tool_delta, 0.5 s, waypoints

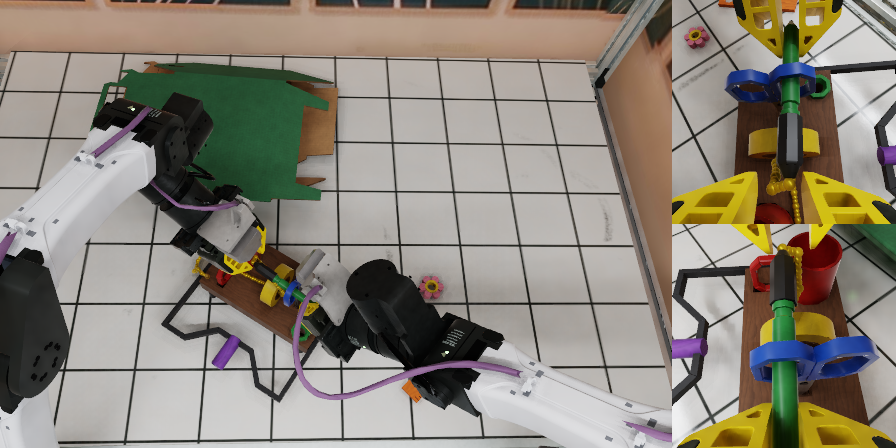R 3 733 240, -65 63 43, 56 0 83, 11. L -81 714 301, 63 71 -31, -54 12 -83, 23. Camera 859, 4 90 44, 100 -5 0

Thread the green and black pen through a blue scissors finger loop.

R472498489503488496489 L499508501496501499499
